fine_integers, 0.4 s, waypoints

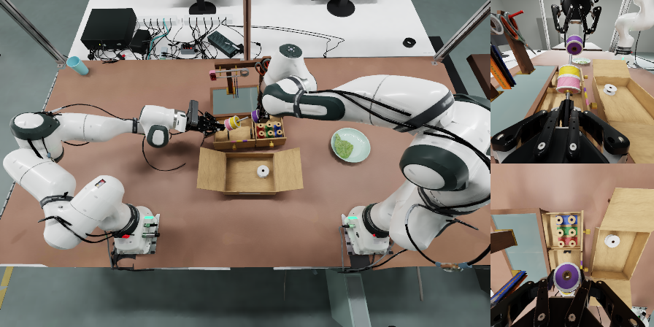R 430 -43 226, 1 21 -98, -100 -6 -3, 58. L 432 134 128, 7 -90 -43, -100 -7 0, 18. Camera -110 8 1027, 37 1 -93, 0 -100 -1
42995,-4268,22583,-21638,20327,2045,5754,43195,13384,12788,15889,-14814,10099,1753

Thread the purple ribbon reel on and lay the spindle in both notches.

43766,-2622,22440,-21518,20403,2306,1722,43175,13384,12793,15893,-14779,10160,20
